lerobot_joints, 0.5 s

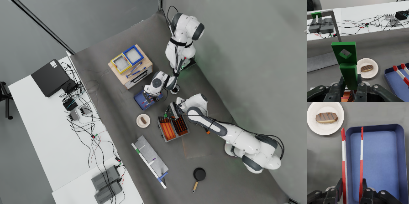R joints 17 -4 10 -144 -1 150 26, 437 -289 159, 14 4 -99, 9 -100 -3, 34. L joints -43 19 -25 -101 69 126 -96, 435 -79 315, 76 -8 -64, -13 -99 -3, 20. Camera 563 -58 1479, -8 -15 -99, -86 50 0
{"right_j1.pos": 17.0, "right_j2.pos": -3.6, "right_j3.pos": 9.9, "right_j4.pos": -144.4, "right_j5.pos": -1.5, "right_j6.pos": 149.9, "right_j7.pos": 26.1, "right_grip.pos": 41, "left_j1.pos": -42.5, "left_j2.pos": 18.9, "left_j3.pos": -25.0, "left_j4.pos": -101.4, "left_j5.pos": 68.8, "left_j6.pos": 126.2, "left_j7.pos": -95.9, "left_grip.pos": 24}

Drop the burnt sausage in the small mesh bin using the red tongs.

{"right_j1.pos": 16.8, "right_j2.pos": 10.8, "right_j3.pos": 7.2, "right_j4.pos": -142.8, "right_j5.pos": -12.8, "right_j6.pos": 163.5, "right_j7.pos": 35.6, "right_grip.pos": 41, "left_j1.pos": -42.6, "left_j2.pos": 18.8, "left_j3.pos": -25.0, "left_j4.pos": -101.1, "left_j5.pos": 69.2, "left_j6.pos": 126.3, "left_j7.pos": -96.1, "left_grip.pos": 0}
